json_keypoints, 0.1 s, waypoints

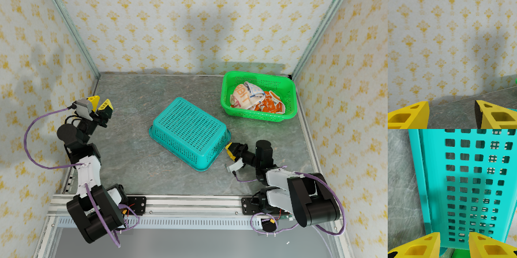R 237 -159 59, 56 72 -41, 25 33 91, 25. L 319 346 315, 92 -35 16, -35 -94 0, 40. Camera -168 2 956, 50 0 -87, 0 -100 0
{"right": {"points": [169.9, -245.2, 108.4, 231.5, -166.3, 38.4, 242.8, -151.5, 79.7]}, "left": {"points": [208.4, 387.3, 295.5, 308.8, 317.5, 314.6, 330.0, 374.0, 314.5]}}

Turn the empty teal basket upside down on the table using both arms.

{"right": {"points": [152.8, -259.9, 149.6, 196.6, -178.7, 66.5, 229.8, -167.3, 119.6]}, "left": {"points": [207.7, 387.3, 294.6, 308.2, 318.0, 314.2, 329.1, 373.9, 313.9]}}
